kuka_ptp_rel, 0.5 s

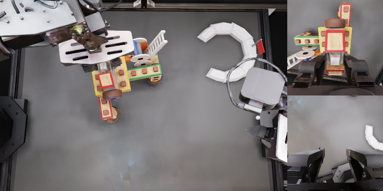R joints -3 -27 18 -2 85 21, 17 -218 287, 2 25 -97, 92 -38 -8, 39. L joints 23 10 -4 0 84 -80, 151 93 202, 0 -1 -100, -18 98 -1, 31. Camera 3 0 712, 14 0 -99, 0 -100 0

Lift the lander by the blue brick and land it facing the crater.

R: GRIP(39.1)
L: PTP_REL {A1 0.01, A2 0.21, A3 0.86, A4 0.04, A5 -1.05, A6 0.01}
L: GRIP(0.0)
